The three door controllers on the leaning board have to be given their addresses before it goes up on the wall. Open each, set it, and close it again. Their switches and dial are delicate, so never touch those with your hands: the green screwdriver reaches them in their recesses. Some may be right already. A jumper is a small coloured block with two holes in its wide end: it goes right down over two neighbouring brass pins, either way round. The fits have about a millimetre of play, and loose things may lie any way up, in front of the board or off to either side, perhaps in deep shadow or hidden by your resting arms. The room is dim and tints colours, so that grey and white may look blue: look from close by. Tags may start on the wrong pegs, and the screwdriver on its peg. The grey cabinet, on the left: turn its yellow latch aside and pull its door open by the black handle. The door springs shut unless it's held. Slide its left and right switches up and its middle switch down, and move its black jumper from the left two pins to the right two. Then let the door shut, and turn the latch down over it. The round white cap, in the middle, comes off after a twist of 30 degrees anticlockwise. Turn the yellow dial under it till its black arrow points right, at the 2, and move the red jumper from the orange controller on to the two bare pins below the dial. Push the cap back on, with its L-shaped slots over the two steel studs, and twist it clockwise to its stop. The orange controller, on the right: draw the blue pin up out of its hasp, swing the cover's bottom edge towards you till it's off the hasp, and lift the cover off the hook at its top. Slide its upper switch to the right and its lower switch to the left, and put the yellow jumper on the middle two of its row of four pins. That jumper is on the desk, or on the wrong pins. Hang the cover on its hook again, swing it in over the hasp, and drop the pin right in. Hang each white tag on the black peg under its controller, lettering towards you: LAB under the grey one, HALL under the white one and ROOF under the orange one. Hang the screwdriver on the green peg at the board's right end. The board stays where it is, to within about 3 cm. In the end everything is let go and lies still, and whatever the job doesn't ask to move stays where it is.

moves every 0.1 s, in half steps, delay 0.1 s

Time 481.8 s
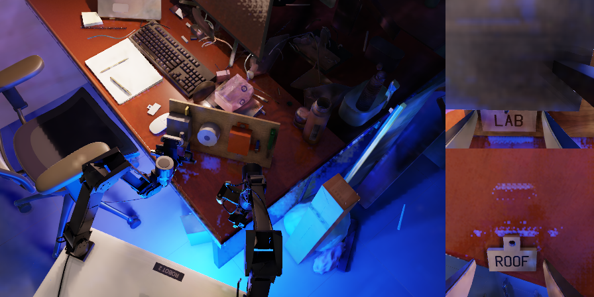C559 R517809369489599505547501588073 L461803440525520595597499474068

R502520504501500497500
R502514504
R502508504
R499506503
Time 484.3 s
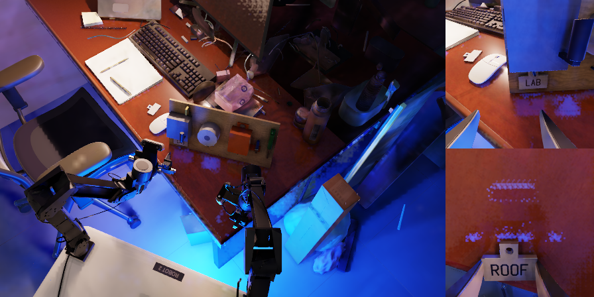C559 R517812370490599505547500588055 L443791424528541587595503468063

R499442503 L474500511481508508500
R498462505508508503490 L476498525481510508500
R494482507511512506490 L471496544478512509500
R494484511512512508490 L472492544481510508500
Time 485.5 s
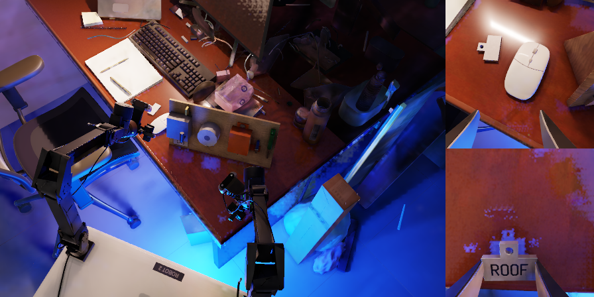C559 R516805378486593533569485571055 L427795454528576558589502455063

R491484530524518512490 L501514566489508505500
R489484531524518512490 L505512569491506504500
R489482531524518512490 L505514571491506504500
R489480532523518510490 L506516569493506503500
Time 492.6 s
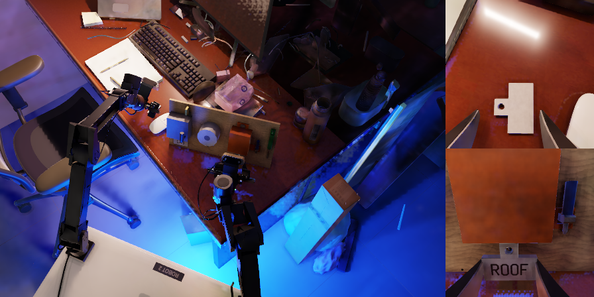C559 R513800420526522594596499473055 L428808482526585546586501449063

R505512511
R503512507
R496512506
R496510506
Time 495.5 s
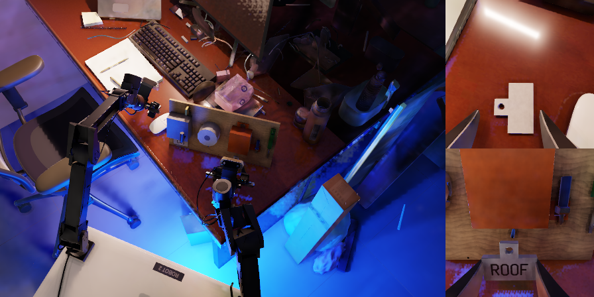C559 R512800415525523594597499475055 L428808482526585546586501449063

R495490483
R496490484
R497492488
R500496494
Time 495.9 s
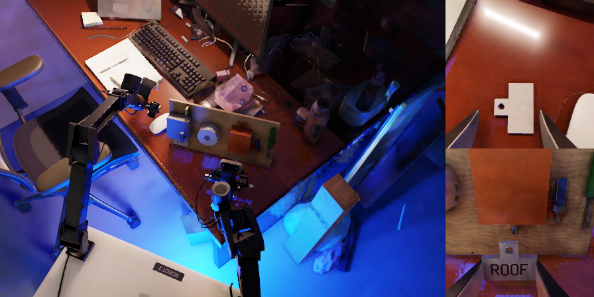C559 R511799412525523594597499475055 L428808482526585546586501449063

R500498496
hold
hold
hold
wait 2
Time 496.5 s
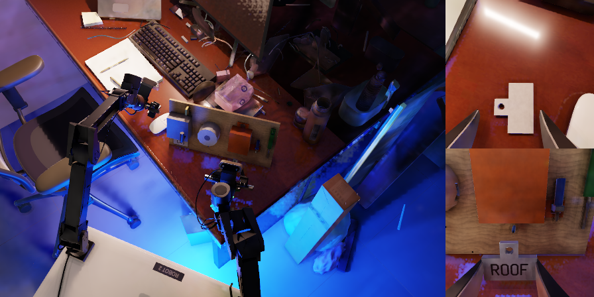C559 R511799412526523594597499474055 L428808482526585546586501449063

hold
hold
hold
R501502508
R504504516
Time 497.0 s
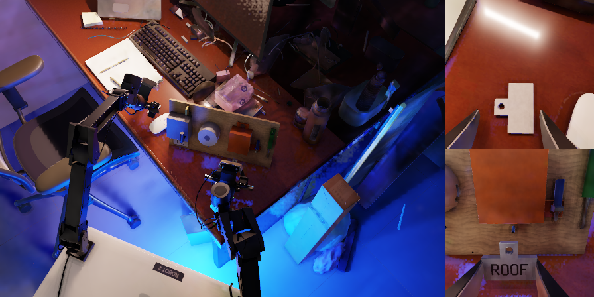C559 R511798412526522594597499474055 L428808482526585546586501449063

R506508519
R505512511
R502510510
R501510513
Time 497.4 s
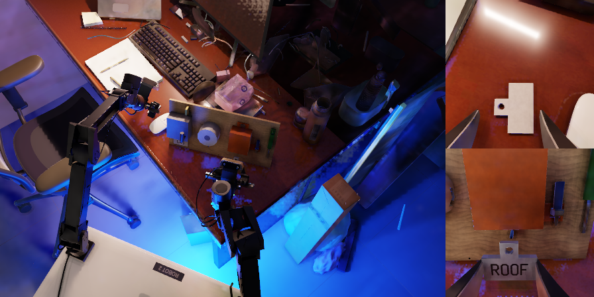C559 R512798414527522594596500473055 L428808482526585546586501449063

R502514516
R502514514
R501512508
R500510504
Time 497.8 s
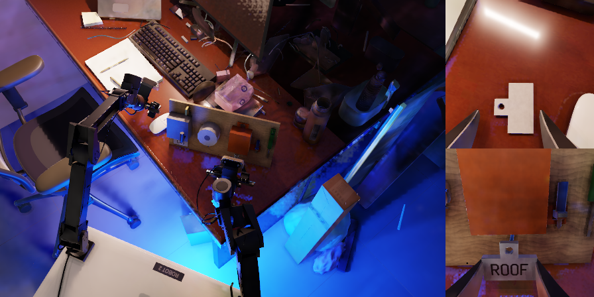C559 R513799416527521594596500473055 L428808482526585546586501449063

R499510503
R499510503
R501510502
R499510503
R500508500
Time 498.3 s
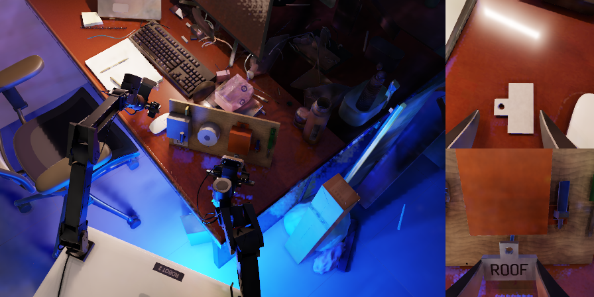C559 R513799417526522594596500473055 L428808482526585546586501449063

R498506501
R498506501
R498506501
R500506500
R500506500
R500504500
R500504500
R500506500
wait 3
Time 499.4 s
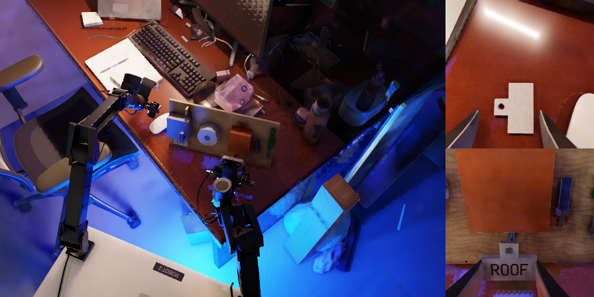C559 R513800417526523594596499473055 L428808482526585546586501449063

hold
R502502506
R503502512
R503504514503498501490
R503506514
R502502510
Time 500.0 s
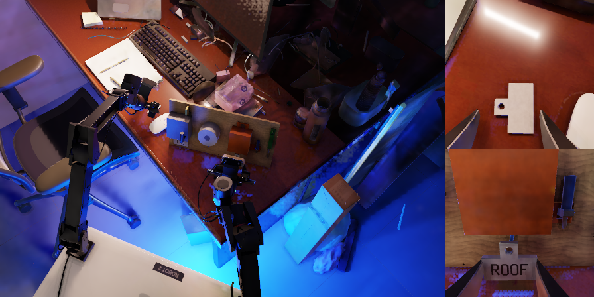C559 R513802419525523594597499474055 L428808482526585546586501449063

R500496511
R500496511
R502500510
R503502512
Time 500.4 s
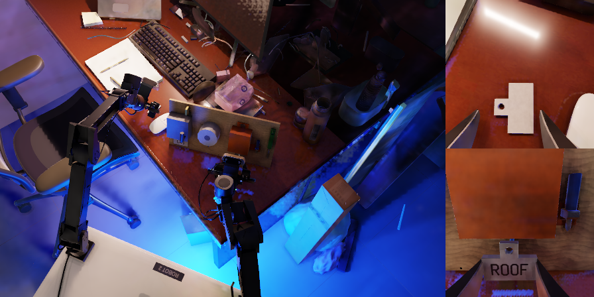C559 R514802421525522594597500474055 L428808482526585546586501449063

R503502507
hold
hold
hold
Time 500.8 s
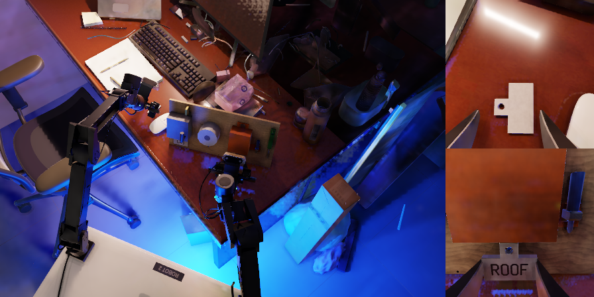C559 R514802421525522594597500474055 L428808482526585546586501449063

hold
R500500506
R503502512
R503504512
R503506512
R503506512
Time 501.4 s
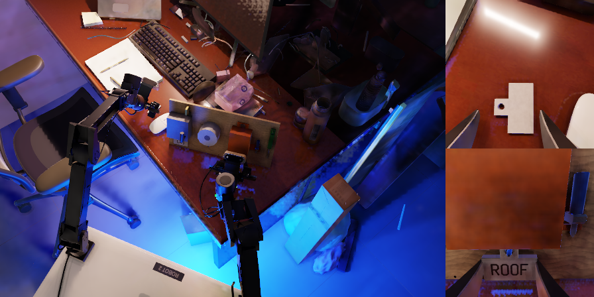C559 R515803424525521594597500474055 L428808482526585546586501449063

R503506512
R501504508
hold
R500502500500500500514
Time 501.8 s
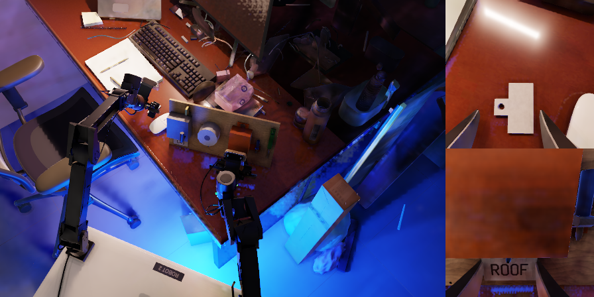C559 R515803425525521594597500474055 L428808482526585546586501449063

R500500500500500500514
R500500500500500500512
hold
hold
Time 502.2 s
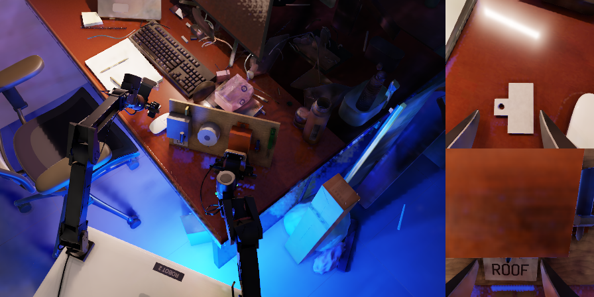C559 R515803425525522594597500474068 L428808482526585546586501449063

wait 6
L504502500502502499500
L509504501506504498500
L510508503506502498500
L509508505
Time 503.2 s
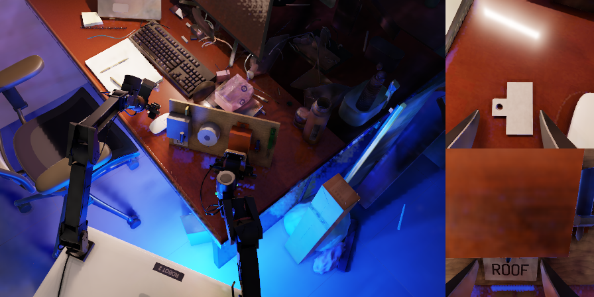C559 R515803425525522594597500474068 L429809482527584547586501449063

L505510507
L502516506
L503518503
L502518499
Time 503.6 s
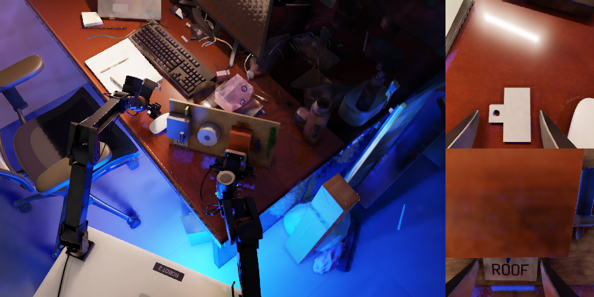C559 R515803425525522594597500474068 L429810483528583549586502448063

L500512500
L500510500
L500508500
L502508499
L502508499
L502508499
L500508500
L500508500
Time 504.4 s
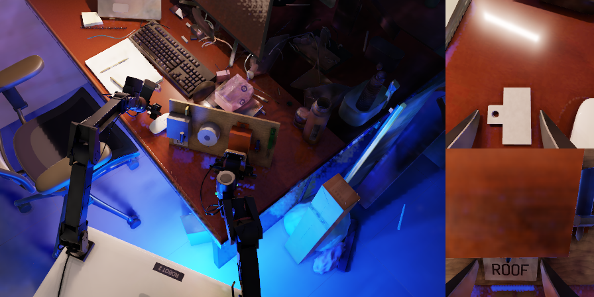C559 R515803425525522594597500474068 L429811483527583548586502448063

L502506499
L502504499
L500504500
L500504500
L502504499
L502504499
L500504500
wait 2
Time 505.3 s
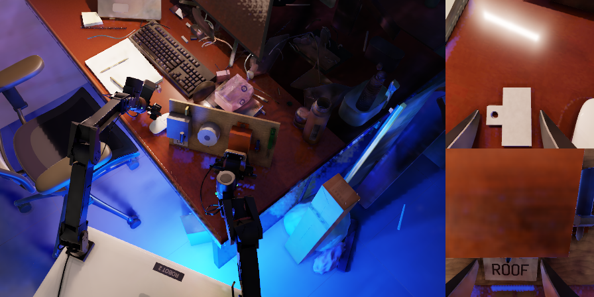C559 R515803425525522594597500474068 L429811483527583548586502448063

hold
hold
R493488473500498496500 L502500499500502500460
R486478445501496491500 L500500500500500500460
R484468440505494491500 L500500500500500500460
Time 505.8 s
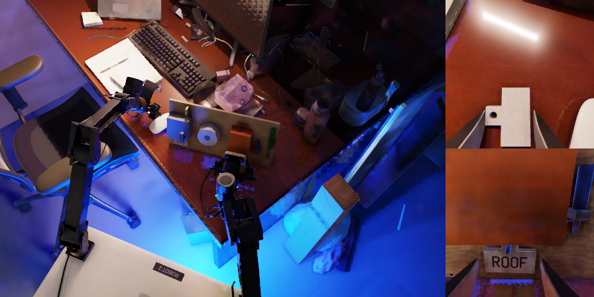C559 R513803420524522595597497476068 L430811483528583548585501448044

R493466455510490481500 L500502500500500500460
R499470466509486470500 L500502500500500500460
R499472470512482465500 L500500500500500500460
R497470471513482462500
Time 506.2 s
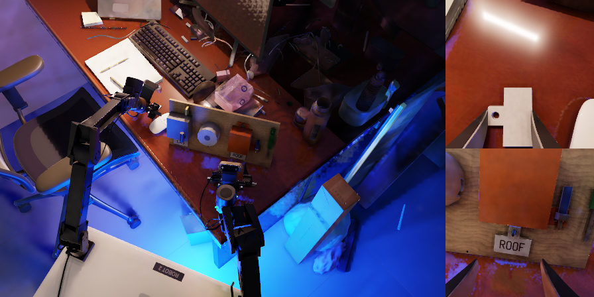C559 R512798412518515597597483484068 L430811483528583548585501448044

R497468471513482462500 L499472498
R497468471511480463500 L500444494
R498468468511480463500 L505436474496498495490
R496472469511480463500 L508440456494498491490
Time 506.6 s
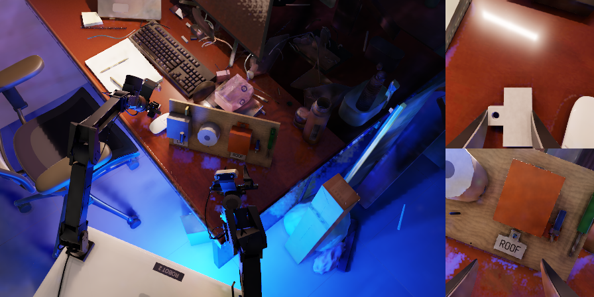C559 R512794406509506599592462494068 L429805482528584547585500448044

R496474474511482468500 L511456437490496487490
R495478478509484470500 L513470426488496486490
R495480478508486473500 L515470425487494484490
R497486486506490483500 L512476454494496490490
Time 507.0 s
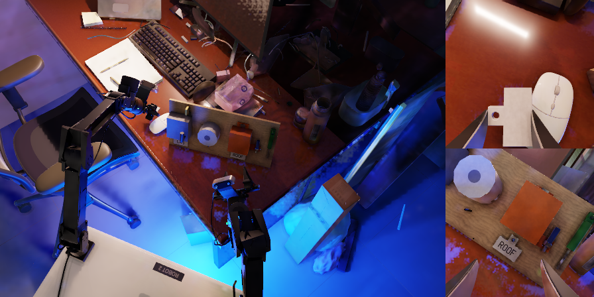C559 R511791402499500600584445501068 L431799469534585541586490450044

R498486486507490484500 L510474455495496489490
R500486483505490481500 L510476440490496487490
R498484479506488478500 L514468429489494483490
R497488486505492485500 L512474454494496490490
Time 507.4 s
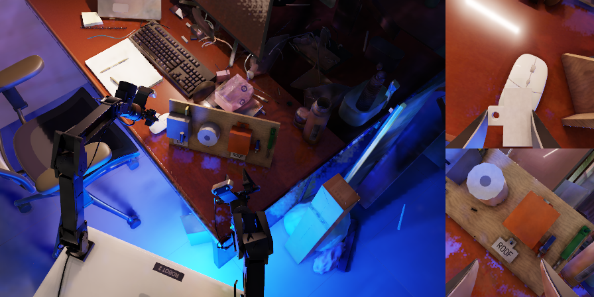C559 R511788399492498600577436505068 L433795458539584538586481454044

R498490486505490485500 L515478453491496489490
R499488481505490481500 L516480439486494486490
R497484477507486475500 L521472424482494483490
R498490486506492483500 L515480451489496489490
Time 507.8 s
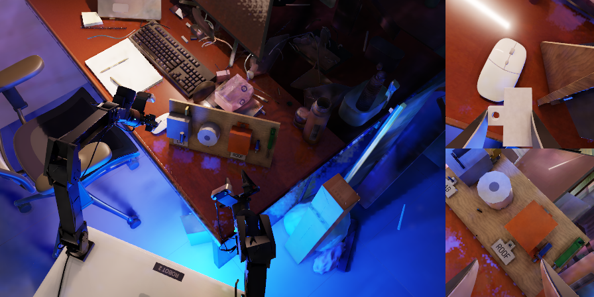C559 R511786395485496599569428507068 L436792448544583533586471458044

R497490486504490483500 L516482450487496488490
R497490482505490481500 L518482439481494486490
R495488478506486478500 L525474425478492483490
R498496486502492484500 L520482449487494488490
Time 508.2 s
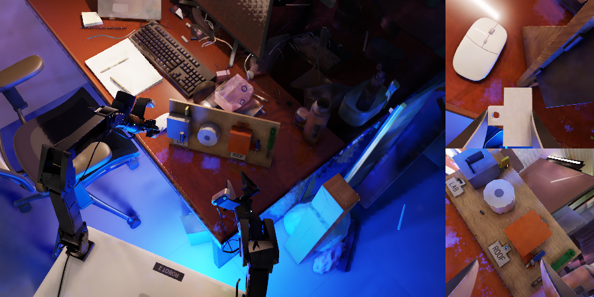C559 R510784392478494597559420509068 L440788438550582527584461463044

R496492484504490483500 L519484451482494488490
R499494481502488480500 L522482442478494488490
R498494479504488477500 L527478433477494486490
R496494476505486474500 L533480428472492485490
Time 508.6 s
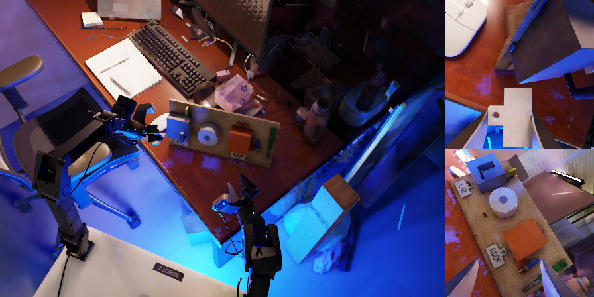C559 R510781389471493596549413509068 L444785428555581520582451471044

R496494474503484471500 L534482430470490484490
R495494478503486475500 L528484441473492487490
R495498478503488475500 L529482443471494488490
R496496474502486473500 L534482436469492487490
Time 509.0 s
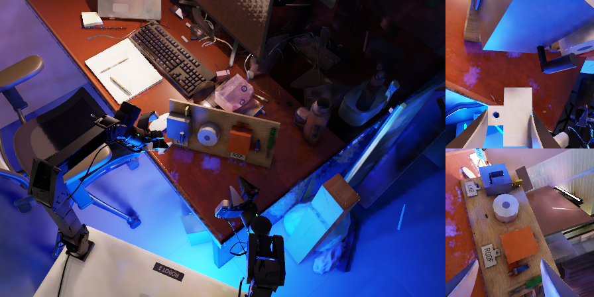C559 R510779385462495593533406508068 L450782417561578510579441483044

R497496477502488478500 L529486445474494489490
R495498478501486476500 L531484444470494491490
R496498474503484471500 L534484441467492492490
R495500478502486478500 L527486450472494494490
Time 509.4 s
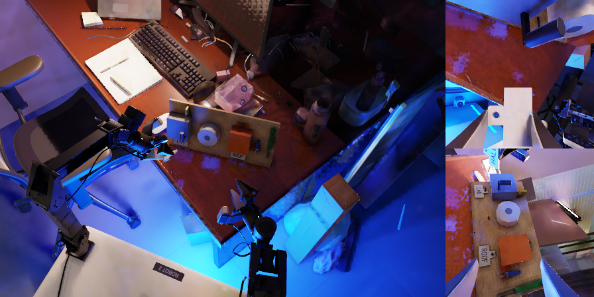C559 R509775380453498589516401506068 L457780407566575498575434498044

R497502477501486476500 L529482449471494492490
R498496473501486471500 L535482443465492493490
R496496480502488478500 L530484451472496494490
R497500477502486478500 L531486453470496495490
